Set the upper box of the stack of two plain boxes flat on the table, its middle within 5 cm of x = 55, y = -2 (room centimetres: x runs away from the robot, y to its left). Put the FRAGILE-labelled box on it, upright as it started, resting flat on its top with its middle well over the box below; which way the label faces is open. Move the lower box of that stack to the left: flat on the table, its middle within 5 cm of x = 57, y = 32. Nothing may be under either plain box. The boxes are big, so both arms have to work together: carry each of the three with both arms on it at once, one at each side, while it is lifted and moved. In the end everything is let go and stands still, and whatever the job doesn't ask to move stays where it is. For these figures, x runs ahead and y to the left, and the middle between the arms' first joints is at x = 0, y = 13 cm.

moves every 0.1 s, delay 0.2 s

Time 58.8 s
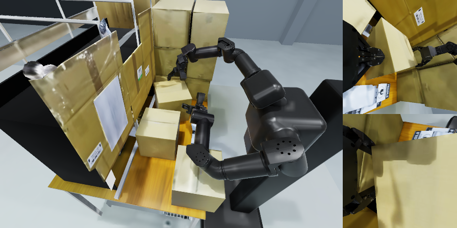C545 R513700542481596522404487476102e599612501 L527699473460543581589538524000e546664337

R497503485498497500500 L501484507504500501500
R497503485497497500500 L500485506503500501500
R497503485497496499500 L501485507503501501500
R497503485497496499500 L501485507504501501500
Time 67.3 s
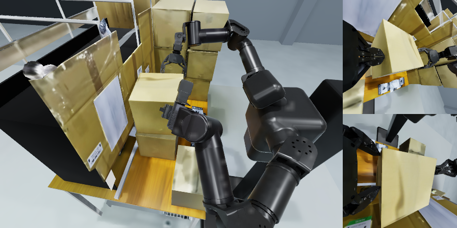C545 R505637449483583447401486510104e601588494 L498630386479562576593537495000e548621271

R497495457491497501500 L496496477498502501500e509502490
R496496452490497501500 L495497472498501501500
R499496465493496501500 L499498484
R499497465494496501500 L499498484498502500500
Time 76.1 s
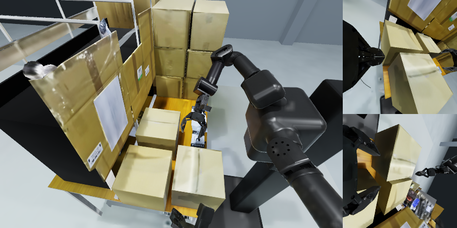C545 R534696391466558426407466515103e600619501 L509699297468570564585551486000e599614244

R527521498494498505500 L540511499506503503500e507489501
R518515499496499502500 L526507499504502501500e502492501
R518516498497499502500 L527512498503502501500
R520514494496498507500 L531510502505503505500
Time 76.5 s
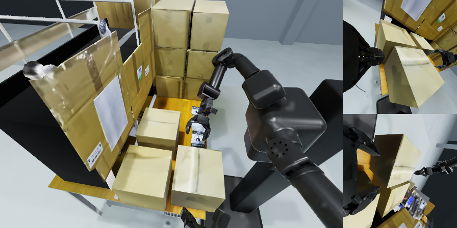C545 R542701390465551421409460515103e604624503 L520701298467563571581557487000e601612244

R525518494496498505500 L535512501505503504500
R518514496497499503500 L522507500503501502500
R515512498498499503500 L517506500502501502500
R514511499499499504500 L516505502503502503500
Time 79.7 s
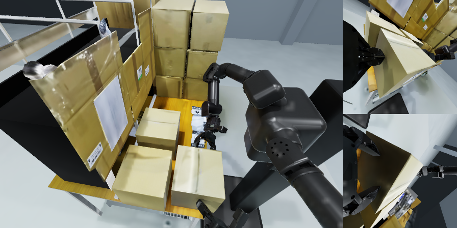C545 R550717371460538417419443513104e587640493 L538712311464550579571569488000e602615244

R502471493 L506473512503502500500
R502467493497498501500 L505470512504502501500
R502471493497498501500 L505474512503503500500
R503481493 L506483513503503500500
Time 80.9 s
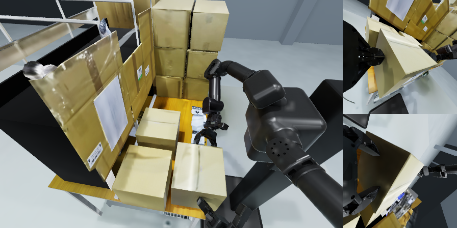C545 R549709371460539417419443513104e589636495 L538703312463551578571570488000e607609245

R503492493 L506494513503502499500
R503492493 L506495513503503499500
R503492493 L506495512503503500500
R503492493 L506495512504503500500
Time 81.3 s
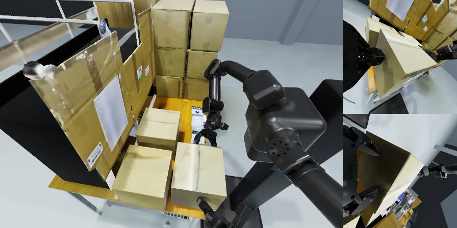C545 R549709371460539417419443513104e589636495 L538703312463551578571570488000e607609245

R503492493 L506495513504503499500
R503492493 L506495513503502499500
R504492493 L506495512503502499500
R504492493 L507494512503503499500
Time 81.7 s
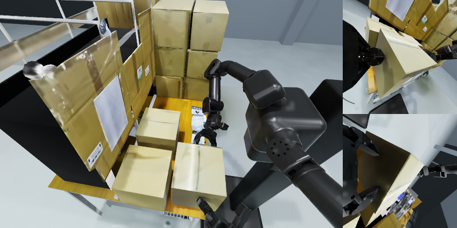C545 R549709371460539417419443513104e589636495 L538703312463550578571570488000e607609245

R503492493 L507494512503503499500
R503492493 L506495512503503500500
R504492493 L506495513503503500500
R504480493496497501500 L506483513505504499500
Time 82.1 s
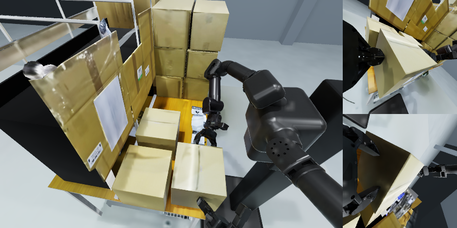C545 R549709371460539417419443513104e589636495 L538703312463551578571570488000e607609245

R504468492494496501500 L506472513507506499500
R504450491492494502500 L505456511509508499500
R504439490490493503500 L505446511509509499500
R504431490490494503500 L504439511509509500500
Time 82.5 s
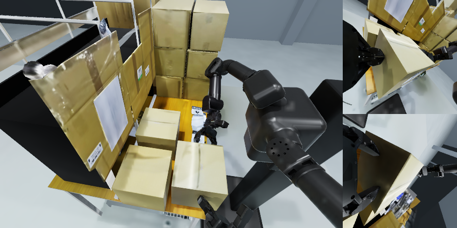C545 R549701371462535414418444513104e592633497 L538695312468547582572569489000e608607245

R505430491492494502500 L506438511509510499500
R506428491493494503500 L506437510509509499500
R506428492493495503500 L507438510508508499500
R507429493495495503500 L508439510506507499500e496471510
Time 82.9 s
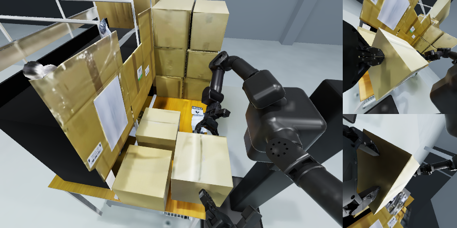C545 R549678370466527410418444514104e599626501 L537671312475539589571569489000e609601247

R507429494496496503500 L508440510505507500500e495468512
R500434503499498503500 L503444519504507499500
R495439513 L497447528504506499500
R489456520502500503500 L493463535503505499500
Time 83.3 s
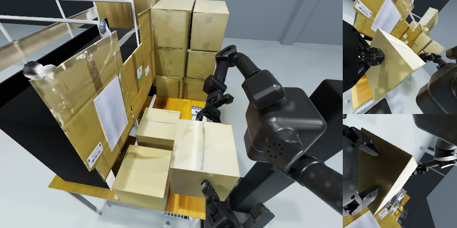C545 R548653371468524408417445514104e608620504 L535648313479534592571570490000e607591250

R487473523503501502500 L492479537502504500500
R485482524504501501500 L491485538501504500500e494500500
R491487514 L498487529502504500500e497502499
R490492515502501502500 L497491530502504501500
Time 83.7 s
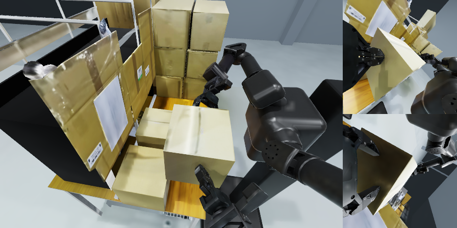C545 R541642381466528410418444514104e617618506 L528638324480534592572569490000e604584254

R487496521503501500500 L493495536501503500500
R483497527503502500500 L490495541502503500500
R490496516 L497495531502504500500
R490497515502501501500 L497496530502504500500
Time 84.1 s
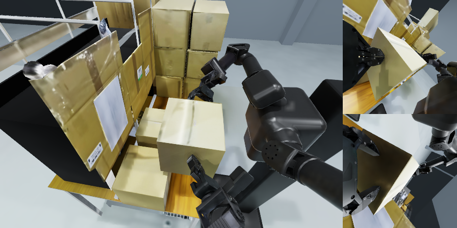C545 R535641391463532413418444514104e621618506 L522637333479535591571569490000e601585253

R487497520503501501500 L492498535
R483497526504502501500 L490497540501502500500
R490496516 L497496530
R490496515503501500500 L498496530501503500500e487512497
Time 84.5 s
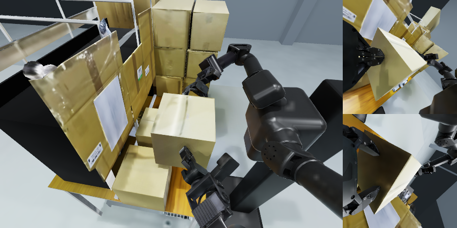C545 R528642401460537416419444514104e623619506 L515638343478536591571569489000e596588253

R487497520504501500500 L492498535e482518495
R483497525504502500500 L490496540502502500500
R490497514 L498496529
R490497513503501501500 L498497529501502500500
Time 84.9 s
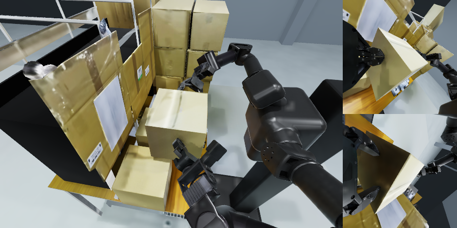C545 R522643412457542420418444515104e624619506 L508638353477537590571570489000e589592252

R486497518505501501500 L493499533
R483497523505502500500 L491499538500502500500e471505508
R490497512503501500500 L496500528
R489497512504501500500 L497500528500502499500
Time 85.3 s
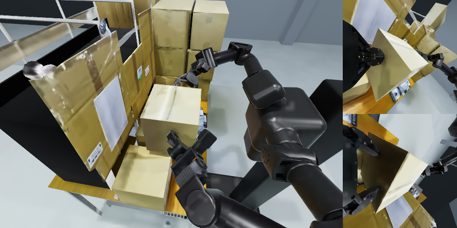C545 R515643422454547425419444515104e623618506 L502638363475538589570570489000e581593254

R486496517505501500500 L493501532499501499500
R483496521506501501500 L490501536
R489497511504500501500 L496502527499502499500
R489496511504501500500 L495502527499501500500
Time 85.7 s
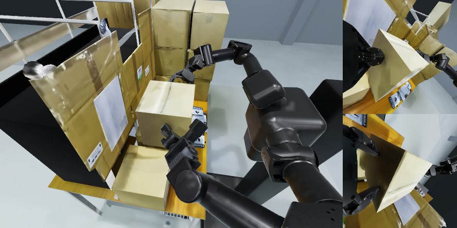C545 R509644433451553431419444515104e621616506 L496637373474539588571570490000e572589260

R486496516505502500500 L492501532498501500500
R482496521506502500500 L489500537498501500500
R489496510504500501500 L496501527e483495518
R489497510504501501500 L496502527498501500500e484497518
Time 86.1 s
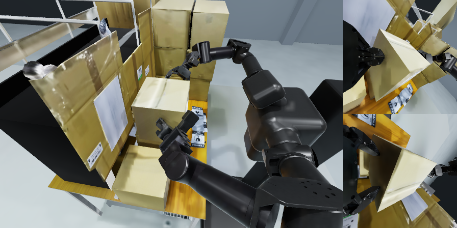C545 R502645443448559438419444515104e619615505 L490638382471542586571570490000e565584269

R485499516506502500500 L492502532498500500500
R487498512505501500500 L496500528
R492503503502500500500 L500507521
R494510501502499501500 L501513518
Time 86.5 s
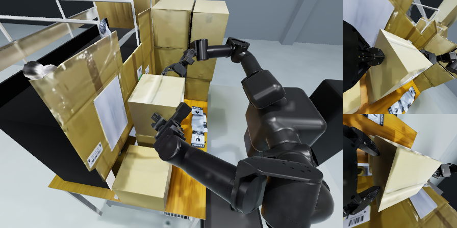C545 R497646451446563445419444515104e616613505 L484640390469544584571570489000e558582277

R497516498 L505518515
R500516493 L507517511
R501509491 L508510509
R502502495 L508503503
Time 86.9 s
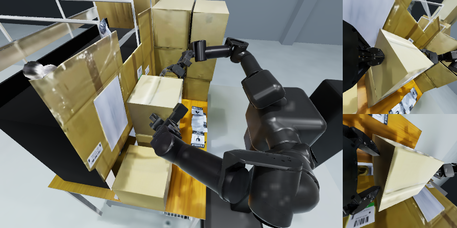C545 R495652454445565447419443515104e615614505 L482646393469544584571570489000e554583280

R503499499 L507500498
R503499501 L506500496
R502500504 L503500495
R501500505 L501500494
